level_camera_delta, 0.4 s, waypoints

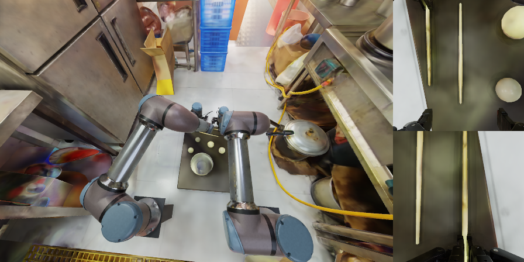R 193 1117 644, 0 100 0, 25 0 97, 6. L -19 1043 626, 0 100 1, -28 1 -96, 88. Camera 1197, -3 87 49, 100 3 0

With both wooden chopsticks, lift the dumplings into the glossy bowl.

R513404483500459495494 L507443499499499500500
